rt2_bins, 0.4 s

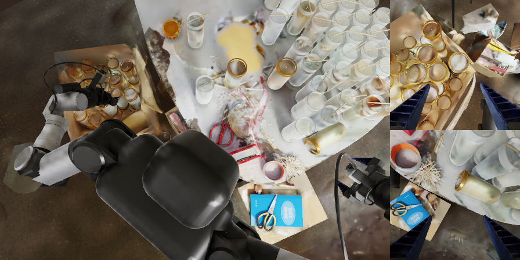R 425 -421 167, 25 45 -86, 96 2 29, 92. L 149 545 -77, 56 9 -83, 17 -99 1, 89. Camera 60 -39 1023, 17 14 -98, 62 -79 0

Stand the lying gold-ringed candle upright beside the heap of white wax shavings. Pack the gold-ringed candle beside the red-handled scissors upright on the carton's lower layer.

0 145 149 114 72 111 223 43 170 78 192 127 136 102 23
